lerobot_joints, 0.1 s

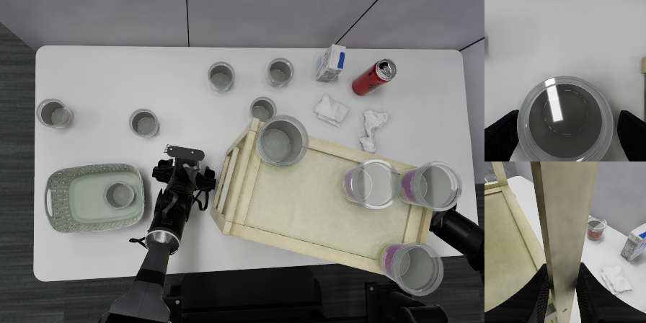R joints -1 69 -43 75 42 -96, 321 -168 274, 63 65 -42, 72 -69 0, 21. L joints -13 102 -50 0 16 3, 366 222 54, 40 -9 -91, -22 -97 0, 82. Camera 307 189 935, 8 -11 -99, -2 -99 11
{"right_j1.pos": -0.9, "right_j2.pos": 69.0, "right_j3.pos": -43.5, "right_j4.pos": 75.1, "right_j5.pos": 42.3, "right_j6.pos": -96.3, "right_grip.pos": 21, "left_j1.pos": -12.5, "left_j2.pos": 102.1, "left_j3.pos": -49.5, "left_j4.pos": 0.4, "left_j5.pos": 16.0, "left_j6.pos": 3.2, "left_grip.pos": 82}

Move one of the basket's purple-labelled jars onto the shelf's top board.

{"right_j1.pos": -0.9, "right_j2.pos": 69.0, "right_j3.pos": -43.5, "right_j4.pos": 75.1, "right_j5.pos": 42.3, "right_j6.pos": -96.3, "right_grip.pos": 16, "left_j1.pos": -12.1, "left_j2.pos": 100.3, "left_j3.pos": -35.9, "left_j4.pos": 1.8, "left_j5.pos": -12.4, "left_j6.pos": 2.4, "left_grip.pos": 82}
